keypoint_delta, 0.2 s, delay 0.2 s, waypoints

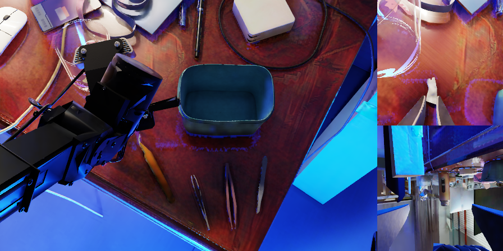R 296 589 77, 0 27 96, -100 -4 1, 88. L -68 676 294, 5 82 57, 97 -17 15, 12. Camera 689, 4 93 36, 100 -4 0

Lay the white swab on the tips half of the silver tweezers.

L516444457527505480535500499
